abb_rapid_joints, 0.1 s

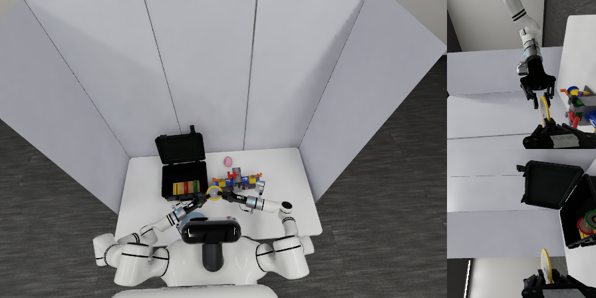R joints 12 113 -92 -51 121 79 -28, 337 -27 284, 29 96 0, 1 0 -100, 21. L joints -15 -89 153 75 156 -47 -101, 329 34 282, 53 -85 -1, 0 1 -100, 3. Camera -125 -44 1376, 56 -1 -83, -4 -100 -2
T_ROB_R: MoveAbsJ [12.4,113.2,-91.9,-50.7,121.2,78.6,-28.4], vmax, fine, tool0;
T_ROB_R: g_MoveTo 21.0;
T_ROB_L: MoveAbsJ [-15.4,-88.7,152.9,74.8,155.8,-47.2,-101.3], vmax, fine, tool0;
T_ROB_L: g_MoveTo 2.8;

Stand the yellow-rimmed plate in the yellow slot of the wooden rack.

T_ROB_R: MoveAbsJ [12.0,112.7,-91.7,-50.5,121.4,79.2,-28.5], vmax, fine, tool0;
T_ROB_R: g_MoveTo 21.7;
T_ROB_L: g_MoveTo 0.0;
